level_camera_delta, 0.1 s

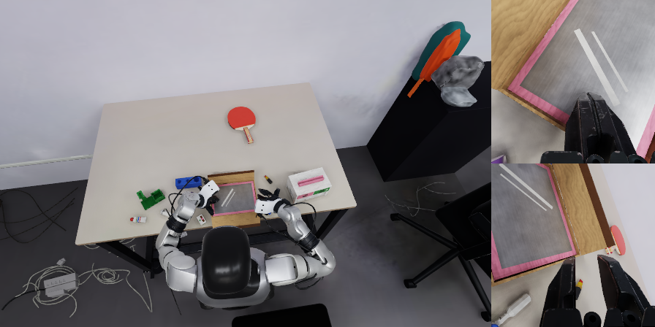R 47 921 447, -60 39 69, 21 -76 61, 20. L -127 983 451, 53 74 40, 61 -1 -79, 0. Camera 1051, -1 84 54, 100 1 0

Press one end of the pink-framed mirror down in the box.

R501508498518491489501 L500500500500500500500
